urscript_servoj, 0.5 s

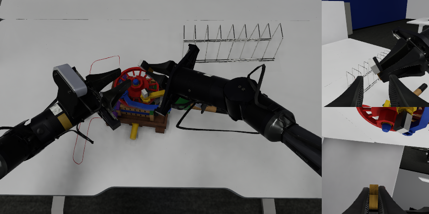R joints 30 93 -61 85 19 69, 353 17 253, 51 74 -44, -86 45 -24, 9. L joints -19 77 -31 45 -47 -31, 317 85 283, 65 -75 -9, -76 -65 -2, 28. Camera -7 -10 853, 42 1 -91, 2 -100 -1
servoj([0.5305, 1.6278, -1.0706, 1.4856, 0.3337, 1.2059]) # right
rq_move(231) # right
servoj([-0.3387, 1.3389, -0.5428, 0.7887, -0.8125, -0.5485]) # left
rq_move(185) # left

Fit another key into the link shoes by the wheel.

servoj([0.5305, 1.6278, -1.0706, 1.4875, 0.3329, 1.2059]) # right
rq_move(255) # right
servoj([-0.4515, 1.2230, -0.6284, 0.6728, -0.5681, -0.7666]) # left
rq_move(183) # left
